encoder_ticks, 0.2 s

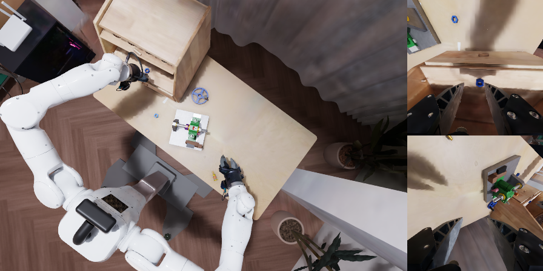R joints 51 -16 -83 -102 -60 -20 -15, 451 -280 165, 51 53 -68, -18 84 52, 52. L joints -34 -43 52 -83 25 -41 -32, 545 299 222, 33 -4 -94, -12 99 -9, 40. Camera 429 -148 1280, 4 3 -100, 58 -81 0
2634,1866,1104,891,1366,1818,1878,52,1660,1556,2638,1101,2335,1576,1684,40

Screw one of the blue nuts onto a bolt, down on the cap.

2634,1866,1104,891,1366,1818,1878,51,1660,1542,2640,1113,2350,1565,1681,40
